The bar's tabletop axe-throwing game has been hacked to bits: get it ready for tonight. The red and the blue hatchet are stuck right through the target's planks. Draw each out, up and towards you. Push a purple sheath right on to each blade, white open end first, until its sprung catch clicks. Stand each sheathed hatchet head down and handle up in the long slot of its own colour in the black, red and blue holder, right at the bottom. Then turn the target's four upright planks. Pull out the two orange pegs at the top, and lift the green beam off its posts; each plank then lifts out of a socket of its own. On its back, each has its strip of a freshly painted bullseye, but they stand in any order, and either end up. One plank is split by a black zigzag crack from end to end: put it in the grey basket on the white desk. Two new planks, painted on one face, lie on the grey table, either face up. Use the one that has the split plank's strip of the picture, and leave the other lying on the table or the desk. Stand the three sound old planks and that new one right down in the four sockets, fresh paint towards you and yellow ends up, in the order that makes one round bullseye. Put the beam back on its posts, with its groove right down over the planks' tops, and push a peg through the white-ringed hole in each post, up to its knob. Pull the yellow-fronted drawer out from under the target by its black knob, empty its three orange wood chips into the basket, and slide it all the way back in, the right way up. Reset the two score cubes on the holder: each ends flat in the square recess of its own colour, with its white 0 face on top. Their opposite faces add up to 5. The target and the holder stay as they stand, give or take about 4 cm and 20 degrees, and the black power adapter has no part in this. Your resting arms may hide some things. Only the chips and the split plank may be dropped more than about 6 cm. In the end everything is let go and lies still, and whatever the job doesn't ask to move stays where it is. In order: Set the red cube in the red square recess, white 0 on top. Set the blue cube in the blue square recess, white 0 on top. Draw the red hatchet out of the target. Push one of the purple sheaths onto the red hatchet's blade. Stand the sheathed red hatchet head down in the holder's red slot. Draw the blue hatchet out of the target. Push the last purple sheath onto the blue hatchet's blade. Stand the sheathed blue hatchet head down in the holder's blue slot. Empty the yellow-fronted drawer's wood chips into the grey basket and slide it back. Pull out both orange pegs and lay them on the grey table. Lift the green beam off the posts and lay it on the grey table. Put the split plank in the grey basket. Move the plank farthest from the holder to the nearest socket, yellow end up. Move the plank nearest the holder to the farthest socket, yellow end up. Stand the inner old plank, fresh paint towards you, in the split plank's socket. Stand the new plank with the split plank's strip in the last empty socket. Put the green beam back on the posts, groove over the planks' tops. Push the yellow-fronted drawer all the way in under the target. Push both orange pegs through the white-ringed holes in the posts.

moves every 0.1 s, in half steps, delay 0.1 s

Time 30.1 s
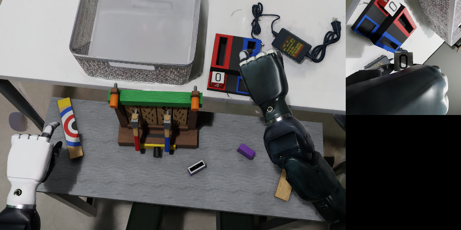C570 R554686354497570571451437560029e592696261 L445701315517566573504425567040e415695208

R496510549466536550490e386498540
R480522549459534549490
R472524550455532546490
R471518542454526540490
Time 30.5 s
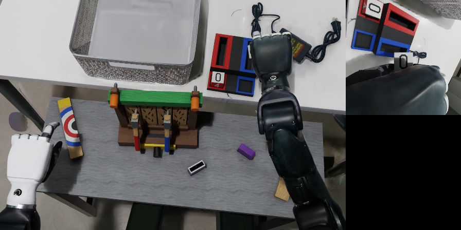C570 R557693363489585551491448585029e575692268 L445701315517566573504425567040e415695208

R468512534454520538490e414428558
R466510518456514535490e425430547
R448510502456506537490
R453504493462500539490
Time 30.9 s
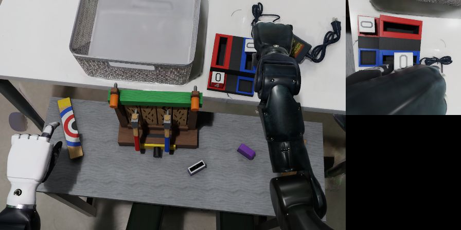C570 R552699366470593523512480597029e564681277 L445701315517566573504425567040e415695208

R473496491468500538490
R491506493479502527490
R499520494490502517490e490496501
R502532496495500509490e487508493
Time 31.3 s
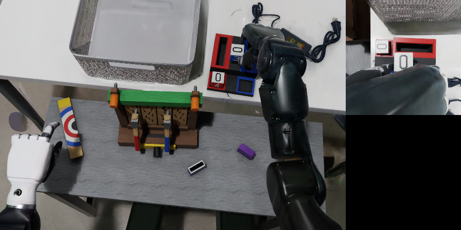C570 R549700364452587510515498599029e561675281 L445701315517566573504425567040e415695208

R495538495
R493534493
R502524496
R504514498
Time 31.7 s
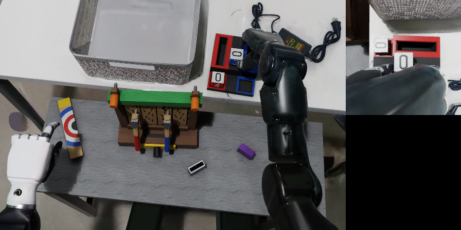C570 R548705364451587508514498599029e560676280 L445701315517566573504425567040e415695208

R502506498
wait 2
R504502500
hold
R504502500
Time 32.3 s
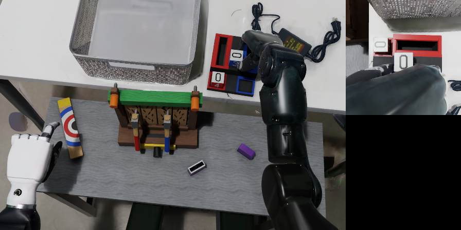C570 R548706364451587508514499599029e560677280 L445701315517566573504425567040e415695208

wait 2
R500498500500500500522
R498496500500500500522
R498496500500500500516
R500498500500500500505
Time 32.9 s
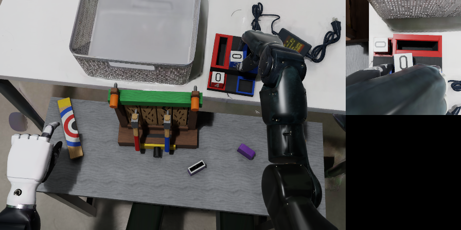C570 R548706364451587508514499599037e560677280 L445701315517566573504425567040e415695208

R508474501
R516450500
R519444506509498489500
R516444516518496480500
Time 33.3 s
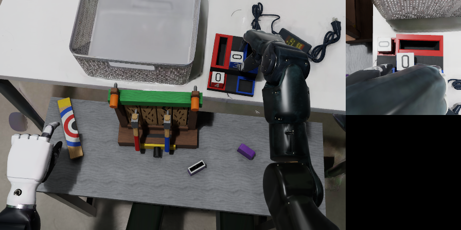C570 R550701364453588509514498599037e560676280 L445701315517566573504425567040e415695208

R510468515519492474500e487504495
R510482515521490469500e487514491
R497490512523488469500
R497496510523488469500
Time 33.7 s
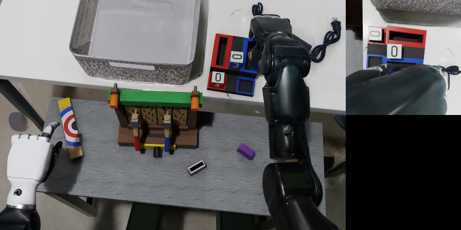C570 R553694368472594521505480598037e560677280 L445701315517566573504425567040e415695208

R503502510520486467500
R511506509520486465500
R511506507522486465500
R510508503522486465500
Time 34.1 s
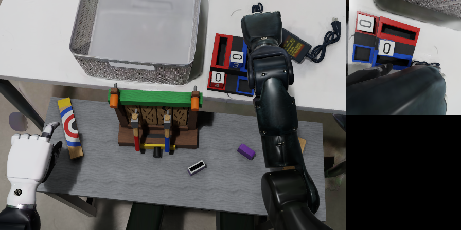C570 R552693370492593535488465593037e561682277 L445701315517566573504425567040e415695208

R508512499520484463500
R508512499520484463500
R510514497520482463500
R509516493520482461500
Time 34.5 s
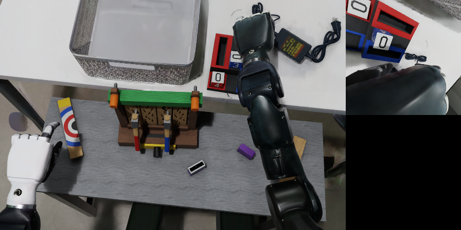C570 R552693371510586550466456583037e565688273 L445701315517566573504425567040e415695208

R513518488520480461505
R511518487520480461505e553528474
R514518484519480459500
R518514486519480459500
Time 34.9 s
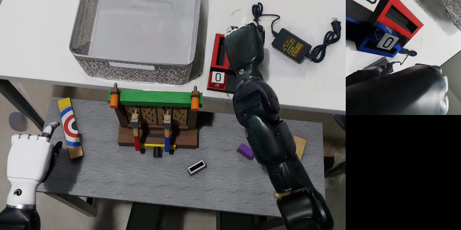C570 R550694369523572565441457568038e573693268 L445701315517566573504425567040e415695208

R516512484520478461500
R510514481519476459500
R507516477517476460500
R507514477518476462500
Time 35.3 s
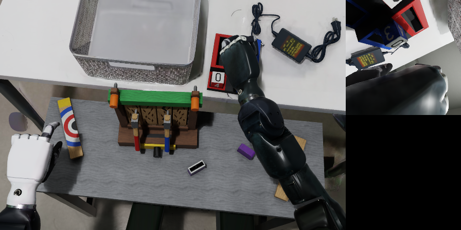C570 R549695366527554580419468550038e582696264 L445701315517566573504425567040e415695208

R506512479516476464500
R504512479514478466500
R504508481515480470500
R500506484515480472500
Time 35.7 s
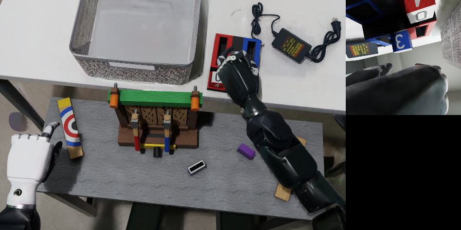C570 R547697362523539589406484531038e590696262 L445701315517566573504425567040e415695208

R501510488511480473500
R499512490509482475500
R502512498510486481500
R502514502508488485500
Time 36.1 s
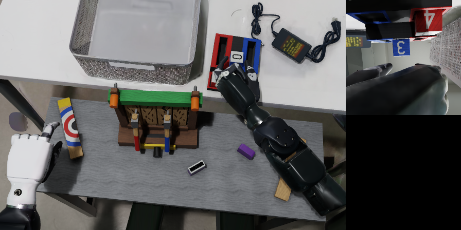C570 R545700359516529594402498517038e595695261 L445701315517566573504425567040e415695208

R502508504503494492500
R502500504
R500494504
R500496502
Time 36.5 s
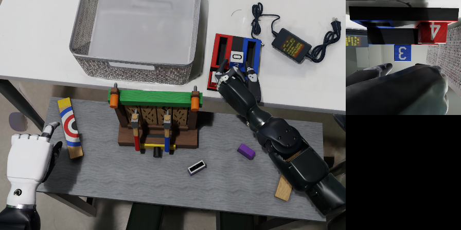C570 R546701359515527595401501515038e596694261 L445701315517566573504425567040e415695208

R498496502
R498496500
R498496500
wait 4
R501508506
R501516512
R499520512
R493516509
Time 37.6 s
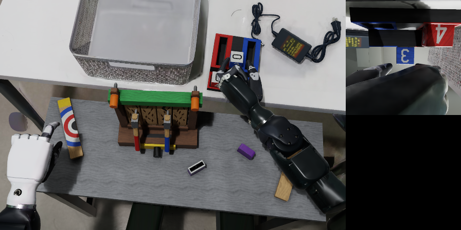C570 R547703361515527595401502515038e595694262 L445701315517566573504425567040e415695208

R493510507
R495508507
R497510508500498502500
R497508506
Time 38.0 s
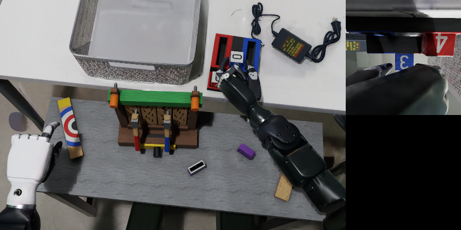C570 R547705362514527595401501514038e593694263 L445701315517566573504425567040e415695208

R500504504
R502500502500502500500
R502500502500502500460
R500500502500502500460
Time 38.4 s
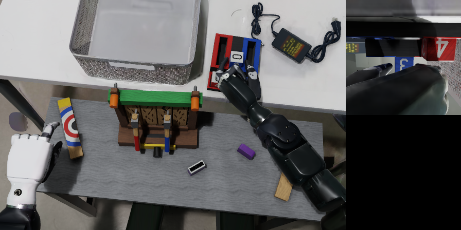C570 R547706363514527595401502514029e593694263 L445701315517566573504425567040e415695208

R500500500500502500477
R500500500500502500477
R500500500500500500477
hold
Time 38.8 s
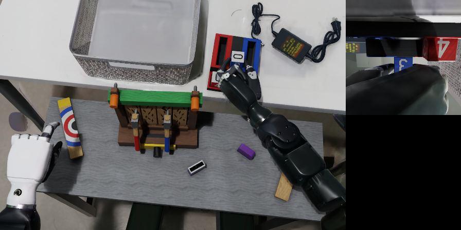C570 R547706363515527595401502515029e593693263 L445701315517566573504425567040e415695208

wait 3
R504476502500502502490
R506450501
R509456473504500502490
R520474447508500499490
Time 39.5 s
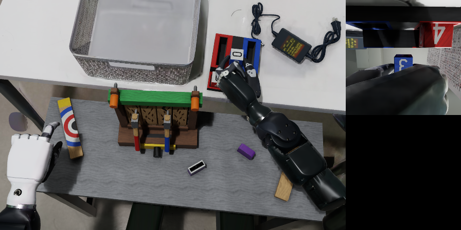C570 R546698362514525596401500515029e595694261 L445701315517566573504425567040e415695208

R525510437
R525536441
R523534459e533506470
R522532477496504498490e524498483
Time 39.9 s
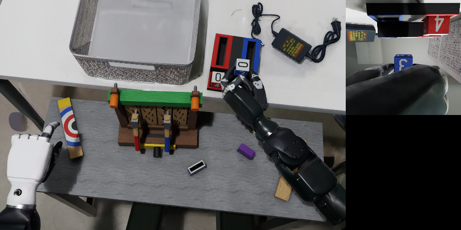C570 R548701351514524596401500514029e601696256 L445701315517566573504425567040e415695208

R525526491496506498490
R524522497498506498490
R518520496
R516522496496504498490
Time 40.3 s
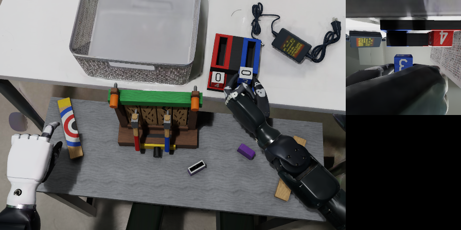C570 R551704350516525596401500517029e603696254 L445701315517566573504425567040e415695208

R512516497
R506514497
R504518498
R502522498
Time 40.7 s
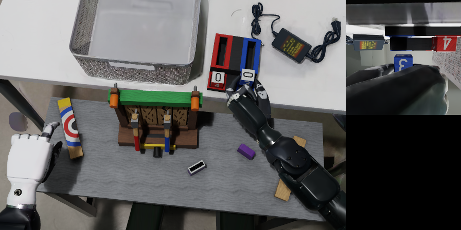C570 R553706350518526595402502518029e604696253 L445701315517566573504425567040e415695208

R500518498
R496512496
R496506496
R498504496
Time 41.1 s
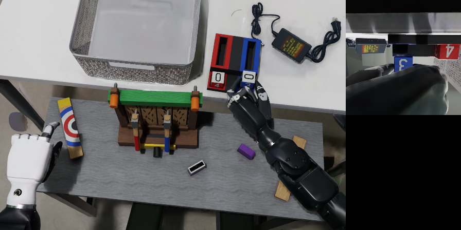C570 R553708350519526595402502519029e603697253 L445701315517566573504425567040e415695208

R498504498
R500504498
hold
hold
hold
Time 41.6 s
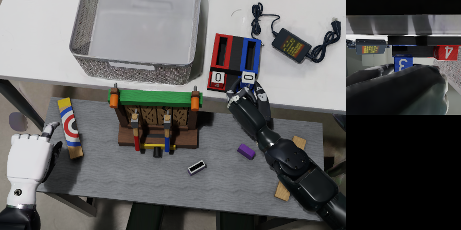C570 R553708350518526595402502519029e603697253 L445701315517566573504425567040e415695208

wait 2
R502506498500500502490
R504512498
R504514498498504502490
R502512500
R498512502500500502490
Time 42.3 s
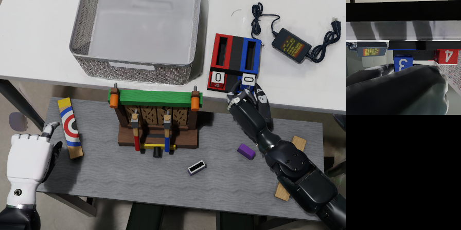C570 R553710349518526595402501519029e603698252 L445701315517566573504426567040e415695208

R500506504
R500504502
hold
hold
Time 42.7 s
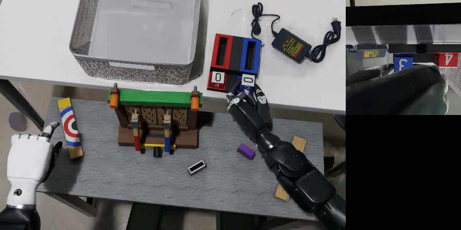C570 R553711350518526595402500519029e602698252 L445701315517566573504426567041e415695208

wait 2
R504500500
R508500499498502500490
R504502500
R500504502500500500490
R500504504
R502508504
R500508500
R500510498
R498510498
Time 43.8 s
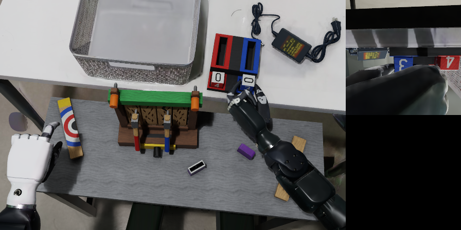C570 R554712350518526595402500519029e601699252 L445701315517566573504425567041e415695208

R498512498
R498508498
R498504498
hold
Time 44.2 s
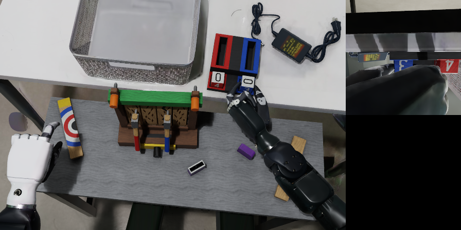C570 R554714350519526595402500519029e601699252 L445701315517566573504426567041e415694208

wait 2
R502502500500502498522 L514496502503506508500
R502502502500502498522 L531490506506514517500
R502502502498502500516 L553490504510524531500
R502500500500500500505 L563486505515530543500e503504522
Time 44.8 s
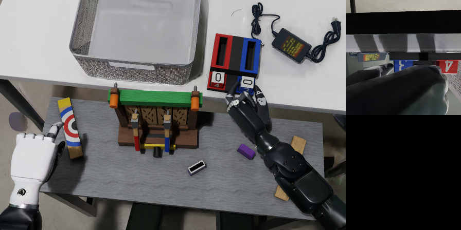C570 R553714350518526595402500519037e601699252 L449700316514565574518424563041e414694210

R501480488 L566490500516532550496e501502524
R501464476500502500500 L563494501516530550500
R500464462496492496500 L560494499516530550500
R501478454493480491500 L555494502518528550500
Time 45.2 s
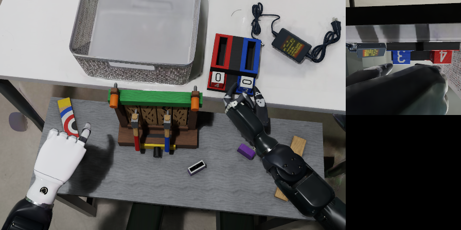C570 R551709346516527595401500516037e605698250 L462699315507560580558432546041e413693215

R510502448488468487500 L555494502516528548500
R518522446484462484500 L555494502516528547500
R532532446480462480496 L549492502515524543495
R538532447480462480500 L544494501514522537495
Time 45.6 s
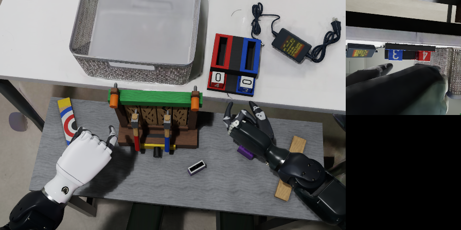C570 R550714333493539592401509489037e615692248 L472699315503552585584452526040e409690223

R536528449479458478500 L540494499514520533500
R532528450477456477500 L536496500512518531500
R529522456479460476500 L532498500512516531500
R526516463482464480500 L532498500514516531500e486472548
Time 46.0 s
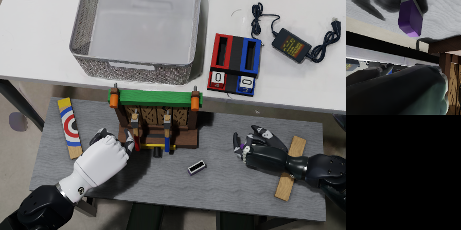C570 R552721320471556578412517455037e623683248 L478699314503545589595471512037e408687230

R522516465484466484500 L530502500514516531500e484468550
R522516467484470486500 L527500503514518531500
R514518480487480489500 L521502508513516527500
R505518493491486493500 L517506510511512525500
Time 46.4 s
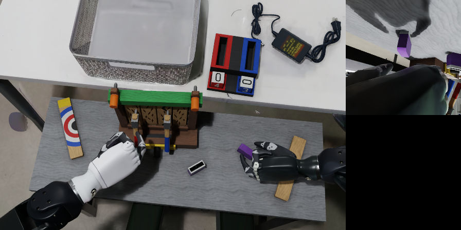C570 R555726312461568562426517435037e625677251 L483700315504537593600491499037e406683238

R502508500496492496500e494484521 L514510514508510519500e497474543
R496500504e498482516 L514508518508508513500e495472545
R499490510 L504502518505504509500
R501488512 L501498510
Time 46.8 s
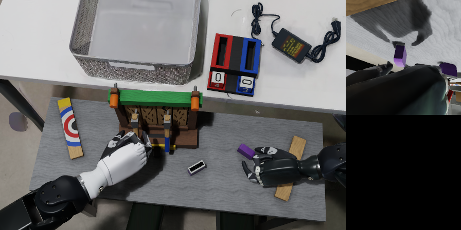C570 R555729311460571558429516431037e625675254 L486702317506534594600501493037e406680244

R503494508 L498498504
R503496506
R500496504
hold
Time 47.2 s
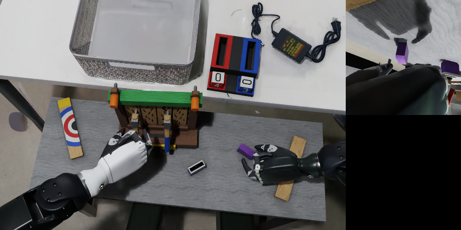C570 R555728311460570559429517432037e625675254 L486702317506534594600502493037e406679246

hold
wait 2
R496514504 L502506516
R493524509 L503510528
R489524505 L505506526
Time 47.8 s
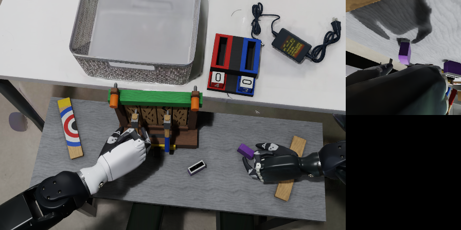C570 R556729314461570560428517433037e624675255 L485704320504534594600504495037e406679247

R484522500 L510502515
R488522499 L507502511e502492516
R490522499 L507502509e500488516
R490522499e487500512 L505500507
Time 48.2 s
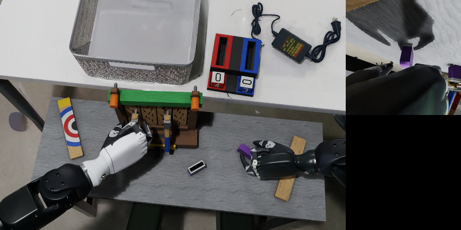C570 R555732315461570561428518433037e621677256 L486704323505533594600502494037e407678249

R491516495e491496513 L503498506
R492510503 L498500502
R493504513504502502500 L496500502
R495506507
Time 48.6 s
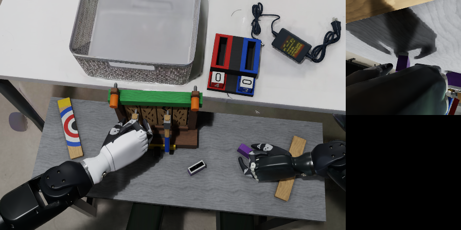C570 R555736315461570560428517433037e620677258 L485704324504533594600503494037e407678250

R498504500
L504498498500500498467
L504498498500500498467
L502500498500500498492e498494504
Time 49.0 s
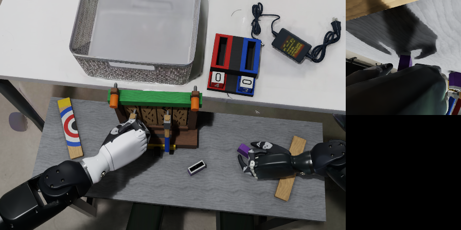C570 R555736316461569560428518433037e619678258 L485704324504533594600503494015e407677251

L502500498500500498492e496494504
L502500498500500500492
R498502500500500500463
R500502498500500500463
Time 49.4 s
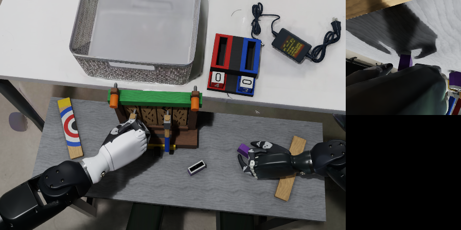C570 R554736316461569561428518433016e619678258 L485704324505533594600502494015e407677251

R500502498500500500490
R500502498500500500490
R500502498500500500490
hold
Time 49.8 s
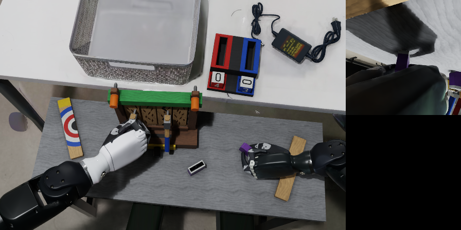C570 R554736316461569561428517433016e619678258 L485704324504533594600502495014e407677251

Re501492506
Re501492506
R502500504
hold
hold
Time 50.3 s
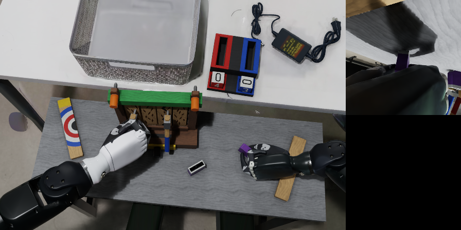C570 R554736315460569561428517433016e620676258 L486704324504533594600502494014e407677250

R500476500 L500494482
R500452500 L500490462
R494426497495502511490 L500484452
R492412499492506521490 L498486450
R488402487487510540490 L493486455
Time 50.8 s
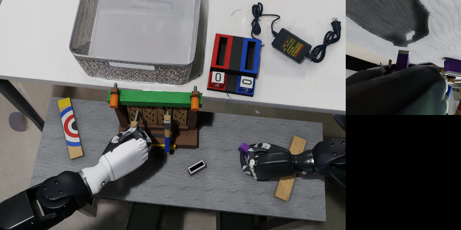C570 R552725314457569558426509434016e623674257 L487701316506533594600500494014e404676248

R487398473478512557490 L491488455
R500400466475512563490 L508486449496506496493
R512408462473512564490 L527484442489514491493e487486495
R522408467475510565490 L552476444484522482493e498488514
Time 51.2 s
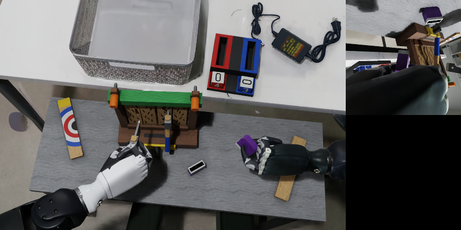C570 R549702310434554553426465443016e628674251 L489698305512536592599497489014e402675245

R528410466477508565490 L571468449481528476493
R529416470477508565490 L592450463478534468493
R527420471477506565490 L605444472475538463493
R525432475479504561490 L610430491475538459493
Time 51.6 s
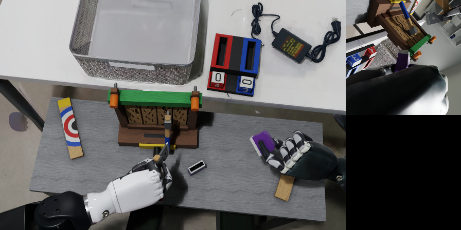C570 R554682306417526550449427455016e630679242 L506690294541548578591471470014e406674252

R524440479481504559490 L609424505473536457493
R524448485482504554490 L607412520477532458493
R520454484484500552490 L606404526477530458493
R522464483484500548490 L601396520477530458493
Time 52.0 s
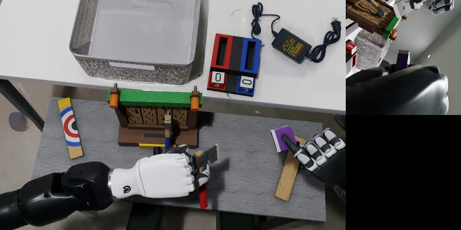C570 R560669304414500551479409465016e629685235 L526675295571546553569439461014e419676265

R522466483485500546490 L598394513477530458493
R522470485489500542490e467554462 L578404499480530464493e576480564
R522472485491500539490e461558460 L561416487482528468493e561474553
R511484489490502533490 L537442492492516481493
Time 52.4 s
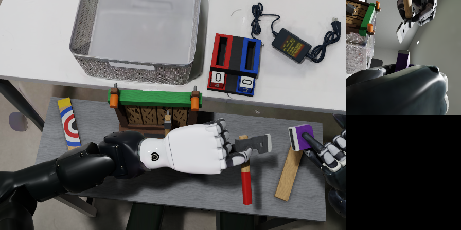C570 R565660301417479552506405471016e625693229 L541657294590532528541417462014e432675276

R499490488491502525490 L522462497497508488493
R497492494494500515490e474530483 L508480501499504492493
R500498498497500506490e480520488 L502494504
R500504500 L500498504e499492506
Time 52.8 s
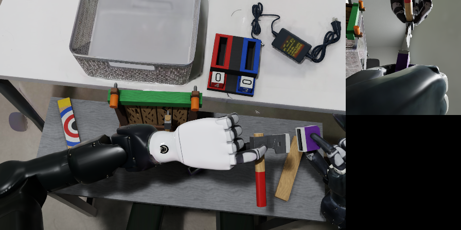C570 R566659300420472553516405474016e620699226 L544652293593528525535414463014e436673280

R498504500 Le499492506
hold
L498498504
hold
